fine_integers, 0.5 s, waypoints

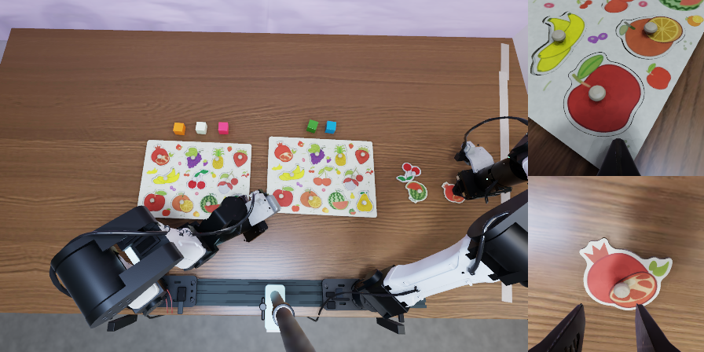R 255 -517 45, 0 0 -100, 17 -99 0, 31. L 204 -21 18, 42 -70 -58, -86 -51 0, 0. Camera 60 0 795, 29 -1 -96, 1 -100 1
25519,-51735,4454,31294,2623,-12,3067,20364,-2119,1816,21294,-12187,10984,0

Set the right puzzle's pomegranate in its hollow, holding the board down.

25560,-52202,4371,31037,2309,-33,3082,19679,-1005,96,22010,-12400,10132,0
